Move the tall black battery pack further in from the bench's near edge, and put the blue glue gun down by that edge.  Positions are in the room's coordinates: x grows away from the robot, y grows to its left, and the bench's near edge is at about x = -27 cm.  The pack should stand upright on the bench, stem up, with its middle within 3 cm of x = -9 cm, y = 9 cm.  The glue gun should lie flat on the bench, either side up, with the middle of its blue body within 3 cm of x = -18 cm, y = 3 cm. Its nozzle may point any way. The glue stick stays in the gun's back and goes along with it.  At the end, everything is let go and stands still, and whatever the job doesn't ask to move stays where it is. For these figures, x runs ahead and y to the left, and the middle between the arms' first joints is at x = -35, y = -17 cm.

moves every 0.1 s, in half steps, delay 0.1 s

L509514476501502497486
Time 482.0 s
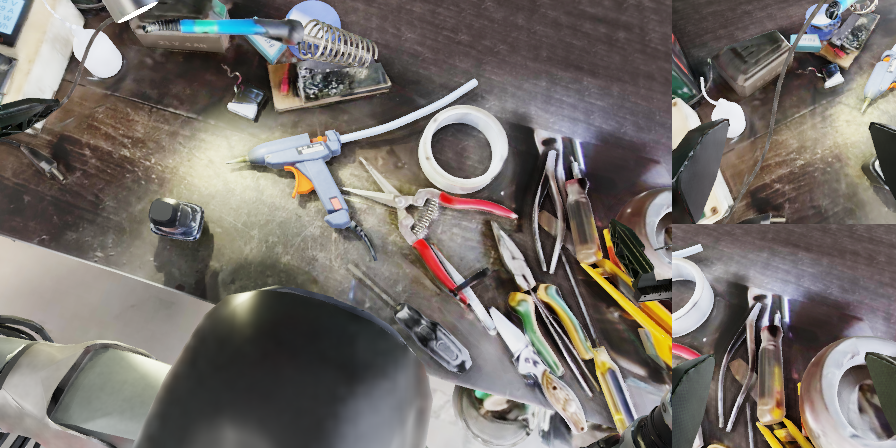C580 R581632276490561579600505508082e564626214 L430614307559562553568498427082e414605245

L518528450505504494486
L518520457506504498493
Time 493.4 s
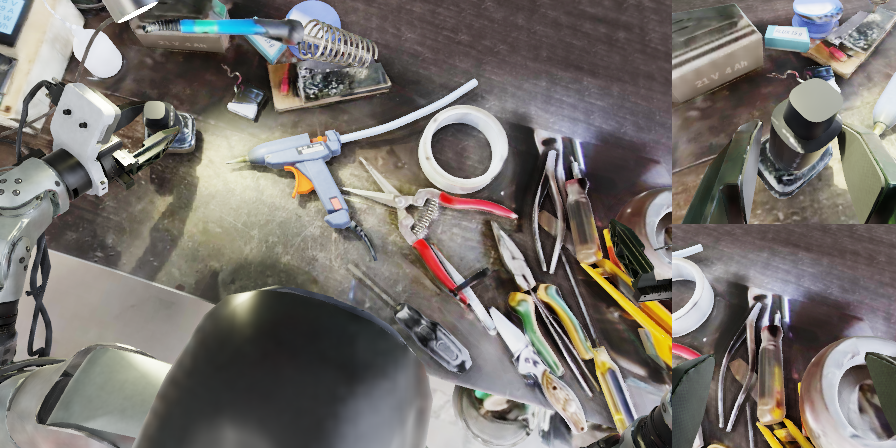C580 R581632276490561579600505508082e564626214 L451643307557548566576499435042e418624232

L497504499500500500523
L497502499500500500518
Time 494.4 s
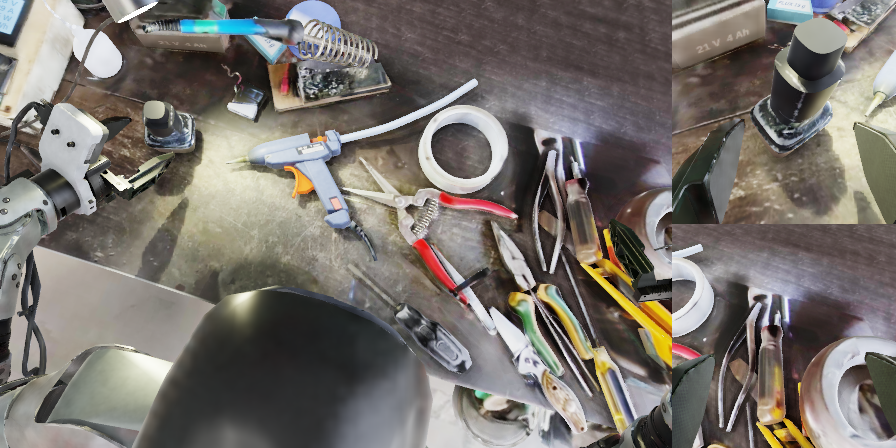C580 R580632276490561579600505508082e564626214 L446646301556551565577496437063e418623226

L523478440508522499500
L541486430508526499500
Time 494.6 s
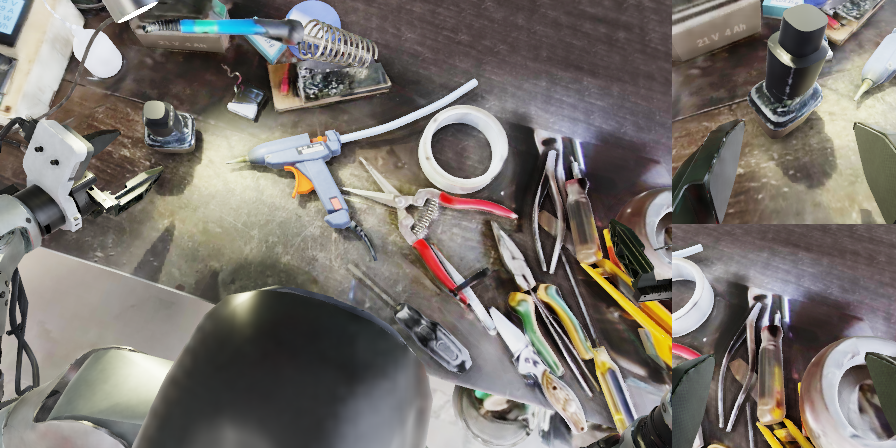C580 R580632276490561579600505508082e564626214 L445645296558551564575496434063e419622221

L561488453508524499500
L578488475508522499500
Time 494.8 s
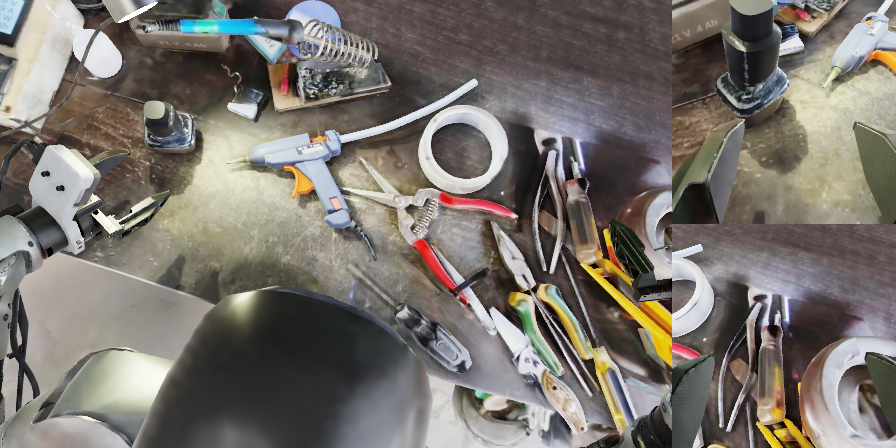C580 R580632276490561579600505508082e564626214 L448645290562550560571497429063e420621217

L592494485504522499500
L564496490502514499500
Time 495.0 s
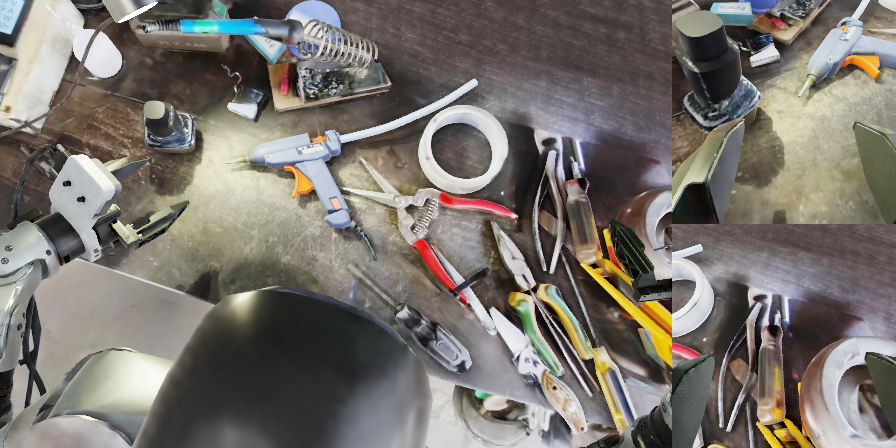C580 R580632276490561579600505508082e564626214 L455644289566549557566499425063e420621217

L562498503498512501500
L569496518499512503500
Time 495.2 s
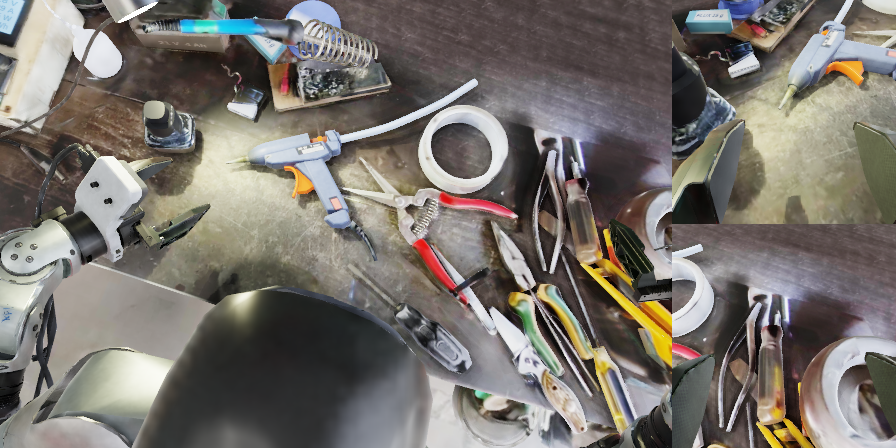C580 R580632276490561579600505508082e564626214 L460644288567550555564500423063e420622219

L578498519497512503500
L566502517489516512500
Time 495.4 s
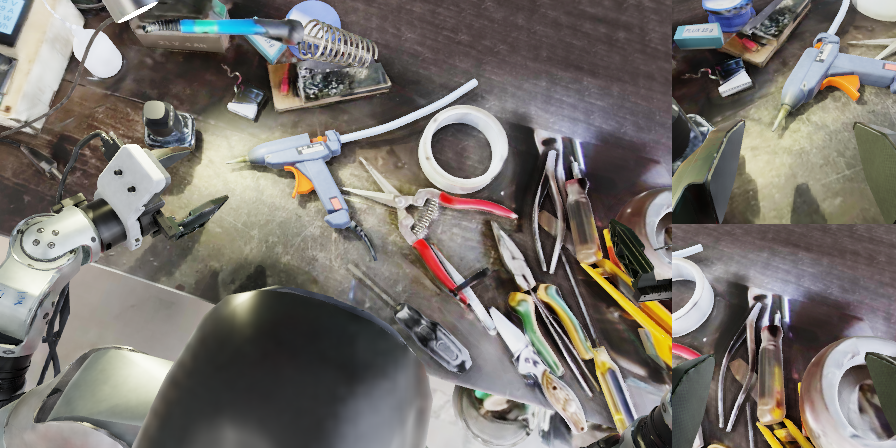C580 R580632276490561579600505508082e564626214 L466643291568550553561501421063e418623225

L555504514485520519500e483466606
L536506507486518517500e486460582
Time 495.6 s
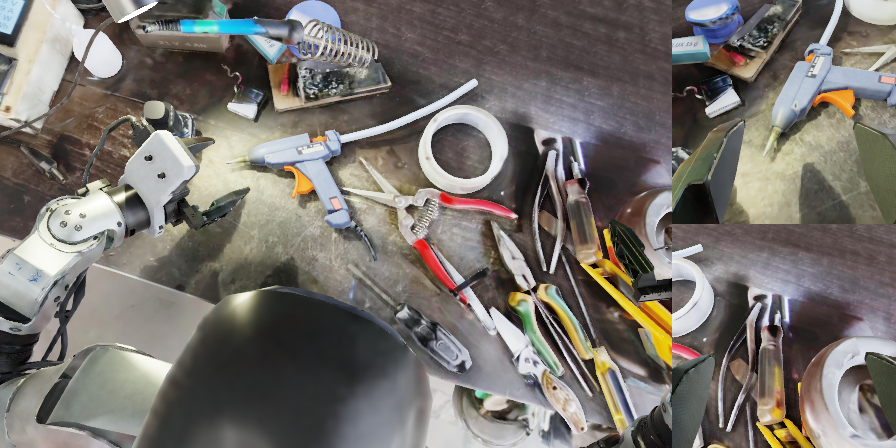C580 R580632276490561579600505508082e564626214 L472643293568554549557503418063e417623234

L525510505483516518500
L524502509483520520500
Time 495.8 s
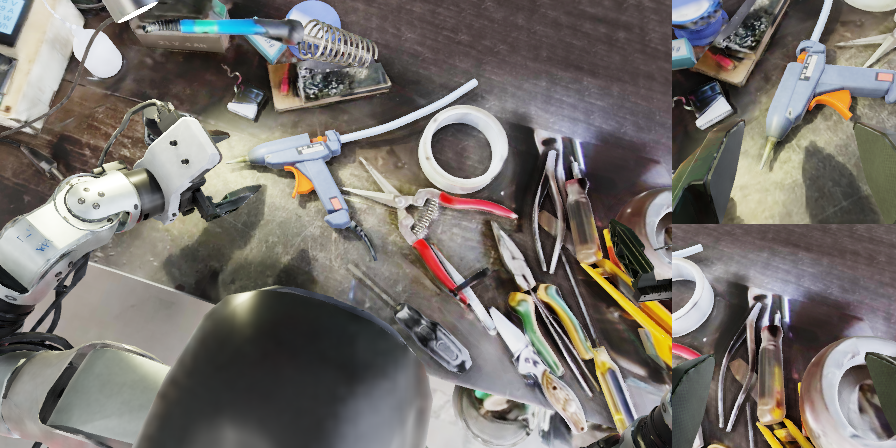C580 R580632276490561579600505508082e564626214 L474644294567561543552503414063e416619243

L517500507488516516500
L509506503485514518500
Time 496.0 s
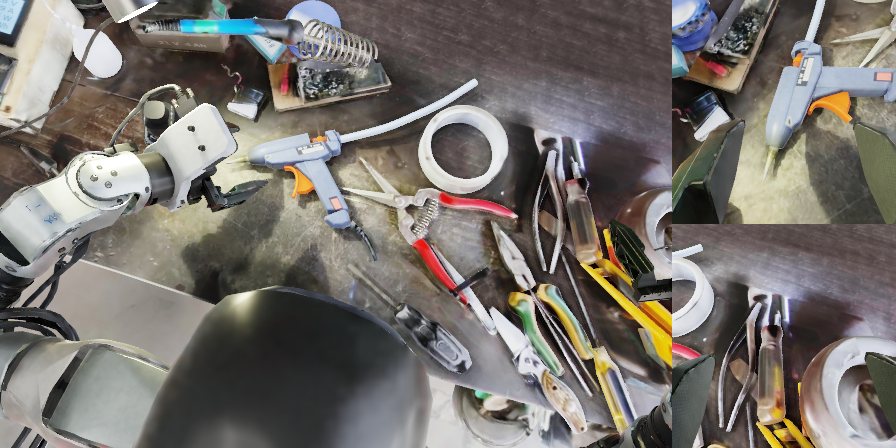C580 R580632276490561579600505508082e564626214 L477643296565567536546504411063e416615249

L510504505485516519500
L509498508490514516500
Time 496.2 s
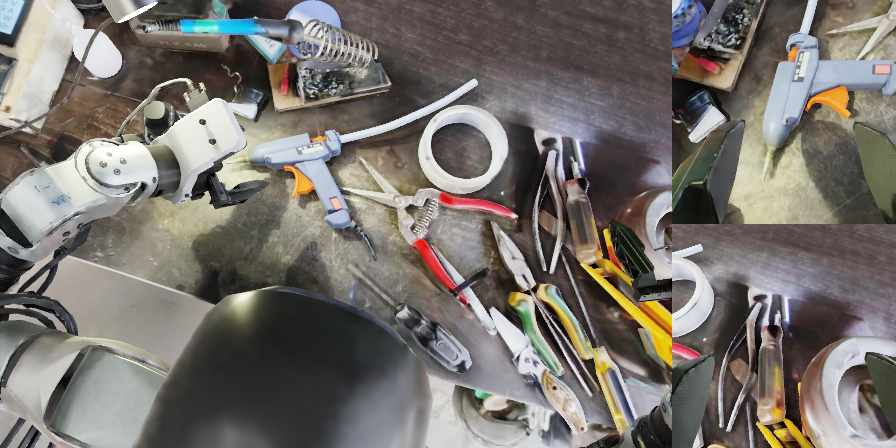C580 R580632276490561579600505508082e564626214 L477643296562572532541504409063e417611253

L504508501488512514500
L504506501488514514500
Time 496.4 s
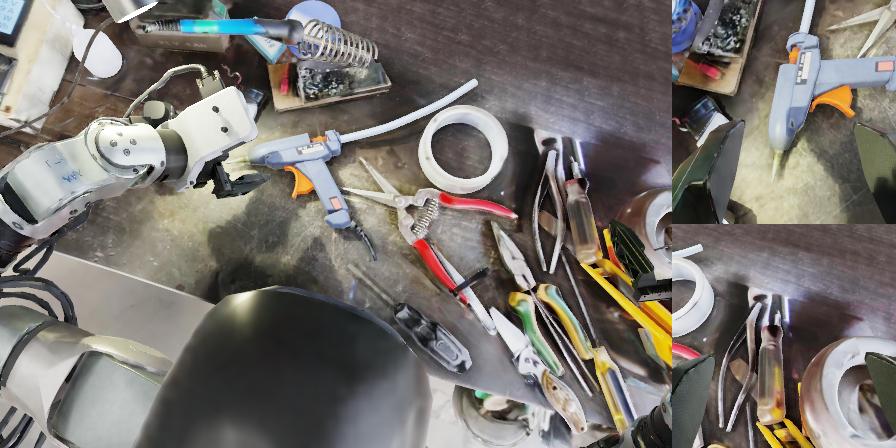C580 R580632276490561579600505508082e564626214 L478644297560576527537504407063e419607258

L502500506488516521500
L497508503485514524500
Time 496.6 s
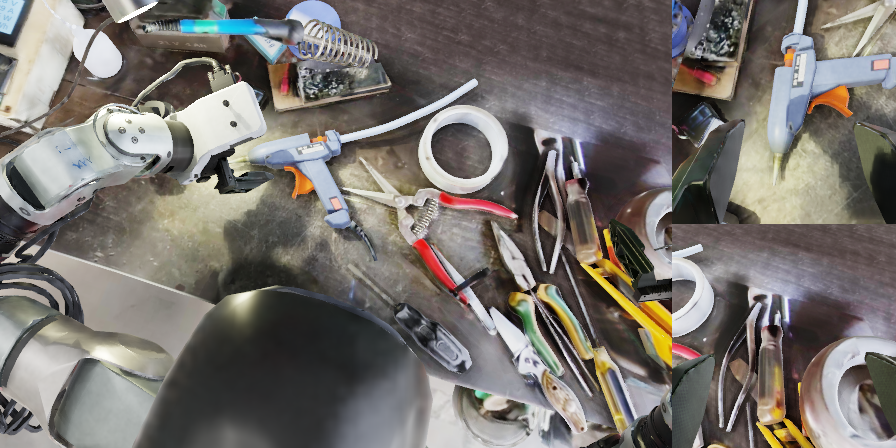C580 R580632276490561579600505508082e564626214 L479643298558579522531503405063e420605261

L493512504484516528500
L493514504483518531500
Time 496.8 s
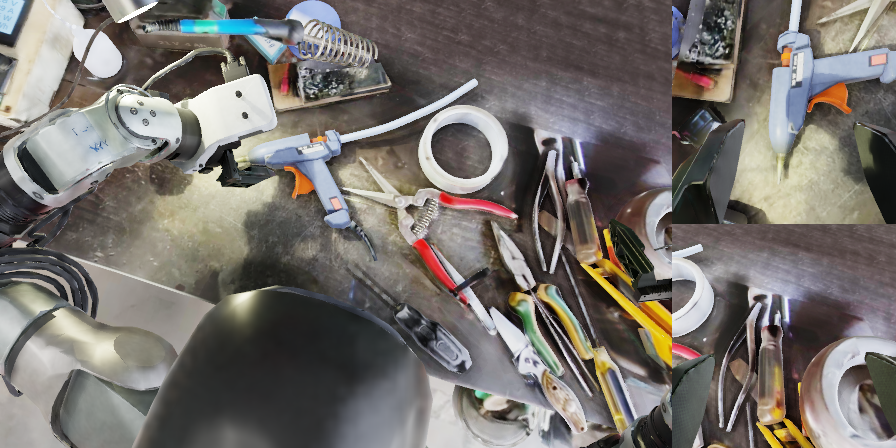C580 R580632276490561579600505508082e564626214 L480643298553583516526502403063e423604266

L492510507488512523500
L489508506494504513500
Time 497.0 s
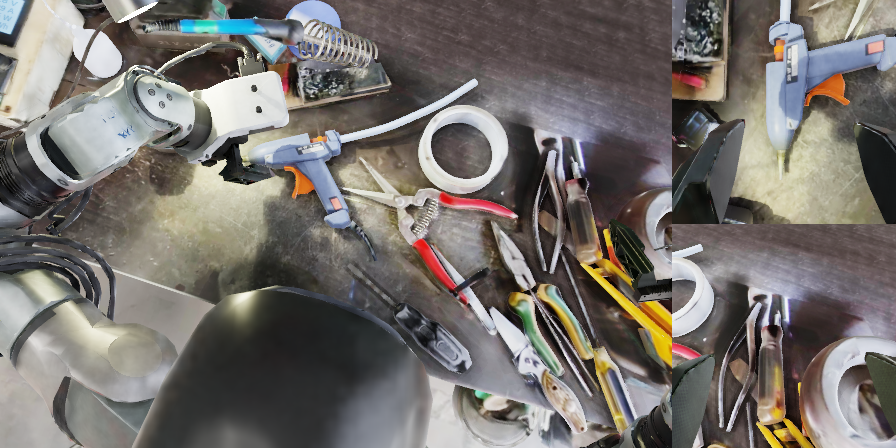C580 R580632276490561579600505508082e564626214 L480643298547588509520499402063e426604270

L494502502
L504490505
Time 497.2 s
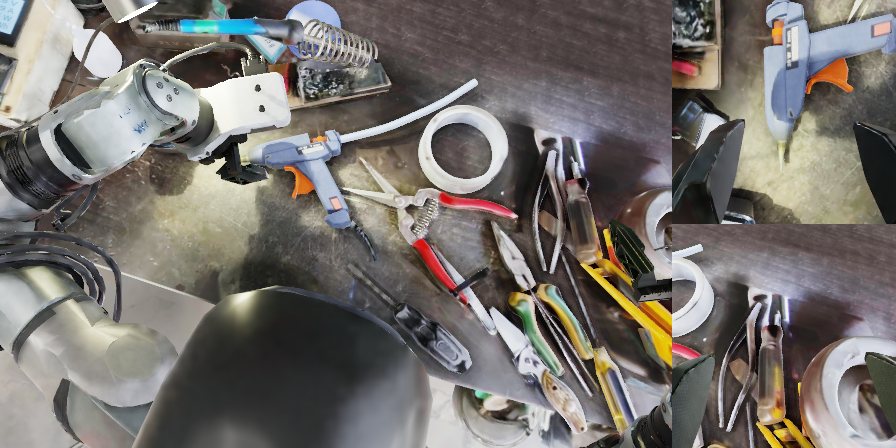C580 R580632276490561579600505508082e564626214 L478645298543590506519497402063e427604271

L506488506
L506488506505500496500
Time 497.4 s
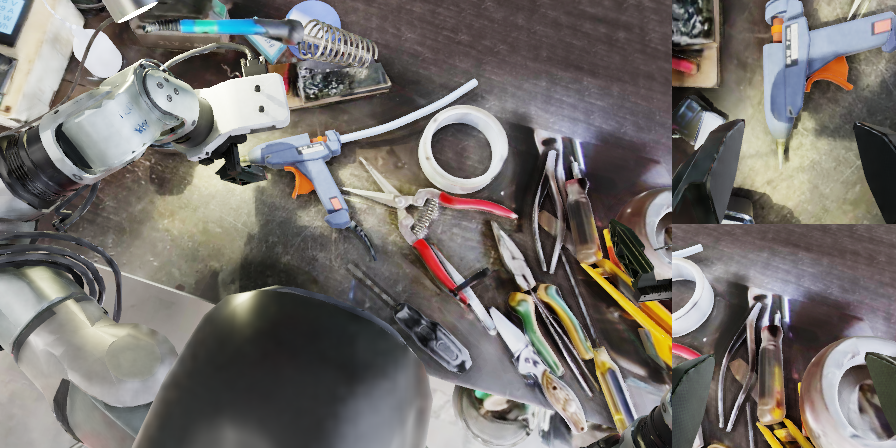C580 R580632276490561579600505508082e564626214 L478645298542590505519497402063e427604271

L506488506505500496500
L506486506505500494500
L508486506505502494500
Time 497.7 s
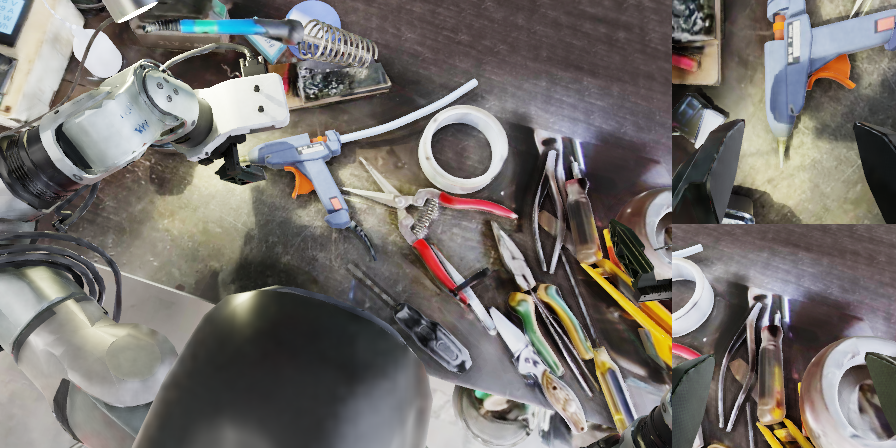C580 R580632276490561579600505508082e564626214 L478646298542591506520497402063e427604271

L508486506505502494500
L509484508505502496500
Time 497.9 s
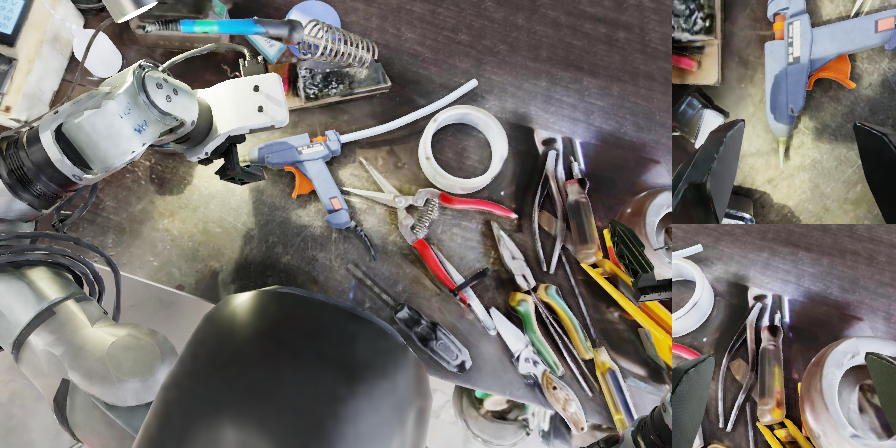C580 R580632276490561579600505508082e564626214 L478646298542590506520497402063e427604271

L508486506
L506486506
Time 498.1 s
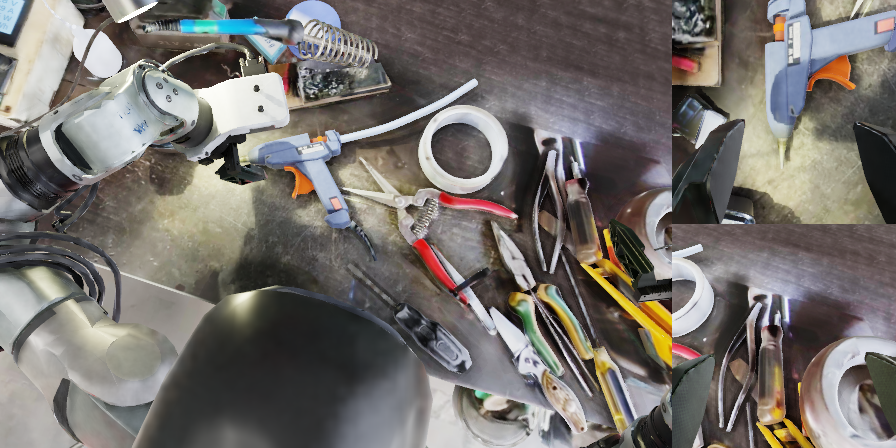C580 R580632276490561579600505508082e564626214 L478645298542590506520497402063e427604271

L508488504
L508488504
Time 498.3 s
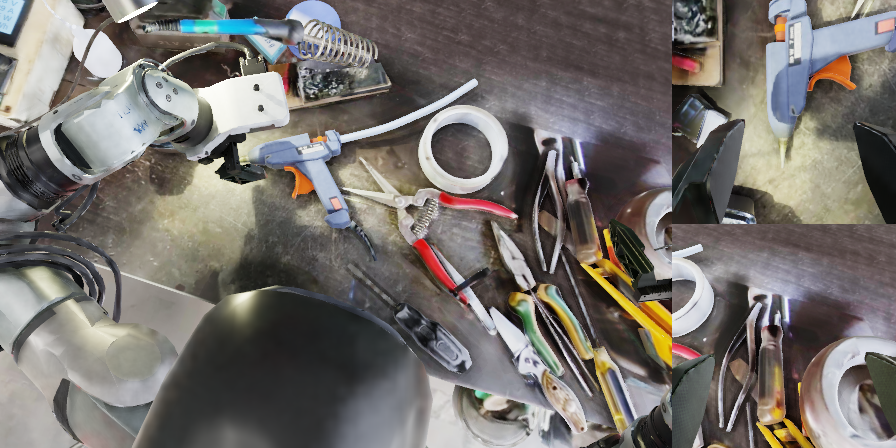C580 R580632276490561579600505508082e564626214 L478645298542590506520498402063e427604271

L507514508503502495491
L506534513503502495491
L507530515505502496495
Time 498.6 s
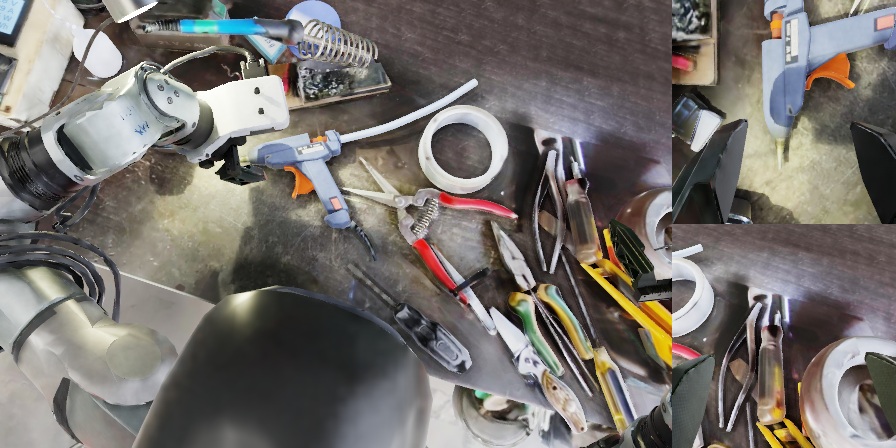C580 R580632276490561579600505508082e564626214 L478648298542590505519496402058e427605270

L510522518507502496500
L511520515507502496500
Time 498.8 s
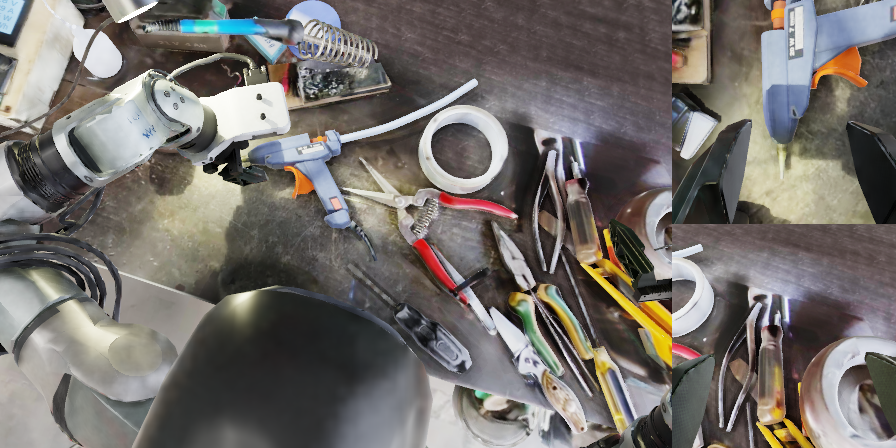C580 R580632276490561579600505508082e564626214 L478652298542590505519496402055e427607270

L511522513505502496500
L511512513505502496500
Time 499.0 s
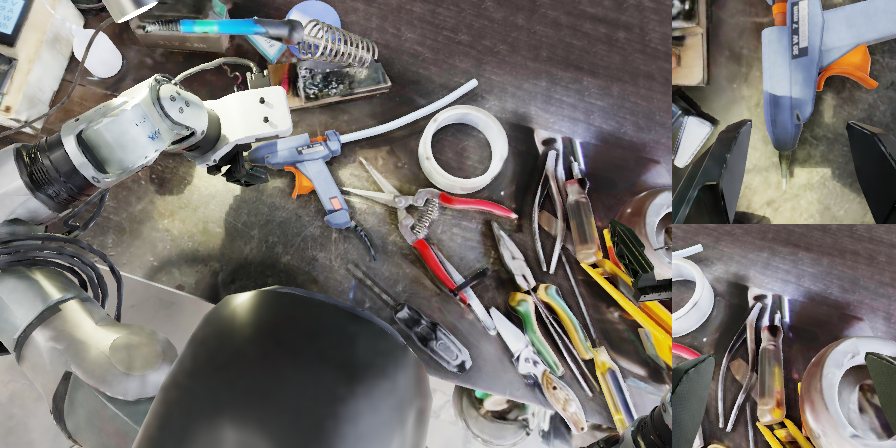C580 R580632276490561579600505508082e564626214 L478655299543590505519496402055e427608270

L511508513505502496500
L512506511505502496500
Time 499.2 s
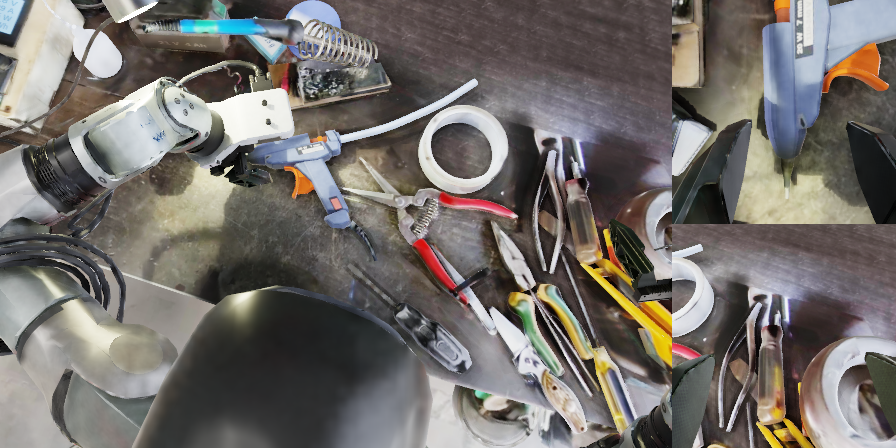C580 R580632276490561579600505508082e564626214 L478657299543590505519496402055e428609270

L511506509505502496500
L511504509505500496500
